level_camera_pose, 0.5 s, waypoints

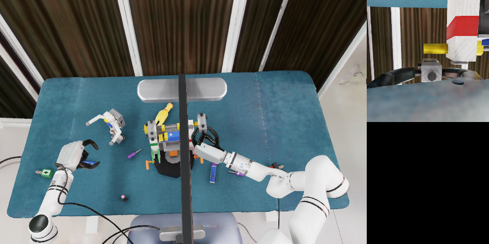R 70 964 512, -9 28 96, -100 0 -9, 37, tips -10 96 123, -26 125 149, -24 69 86, -40 74 74, -55 78 62. L -315 981 417, 58 76 28, -17 -23 96, 43, tips -12 90 127, 3 128 151, 10 72 83, 28 75 80, 45 79 71. Camera 1238, -1 87 49, 100 1 0
R518741378491528596400500491037t500500500i500500500m500500500r500500500l500500500 L421745354558576528483477596043t500500500i500500500m500500500r500500500l500500500

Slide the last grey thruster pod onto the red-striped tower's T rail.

R516742378489525596401499489000 L421745354558576528483477596050
